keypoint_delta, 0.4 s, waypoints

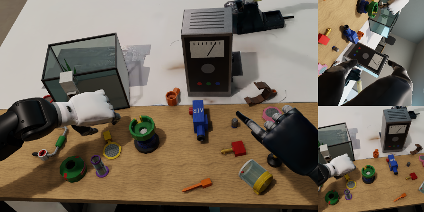R 95 522 372, -60 36 72, -48 -88 4, 58, tips -18 66 182, -20 143 190, -26 87 129, -44 91 126, -64 96 121. L -234 652 494, -5 98 18, 92 -2 38, 38, tips 10 91 158, 9 158 163, 19 114 109, 37 109 105, 54 114 103. Camera 710, -11 76 64, 99 14 0

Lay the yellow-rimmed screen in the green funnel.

R500500500502504500498496500t500500500i500499500 L497512502491501495498498502t500500500i500500500r500500500
